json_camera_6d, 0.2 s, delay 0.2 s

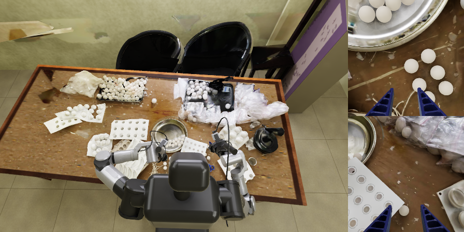R 267 174 1318, -25 -27 93, 91 -39 13, 38. L -83 292 1363, 20 26 95, 87 40 -29, 31. Camera 1426, -2 -48 -88
{"right": {"position": [0.267, 0.174, 1.318], "rotation": [-0.332, -0.880, -0.340, 0.910, -0.394, 0.131], "gripper": 0.038}, "left": {"position": [-0.083, 0.292, 1.363], "rotation": [0.457, -0.878, 0.142, 0.866, 0.404, -0.294], "gripper": 0.031}}

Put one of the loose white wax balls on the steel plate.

{"right": {"position": [0.272, 0.191, 1.324], "rotation": [-0.376, -0.874, -0.308, 0.887, -0.436, 0.152], "gripper": 0.036}, "left": {"position": [-0.106, 0.293, 1.356], "rotation": [0.472, -0.880, 0.055, 0.844, 0.433, -0.318], "gripper": 0.030}}
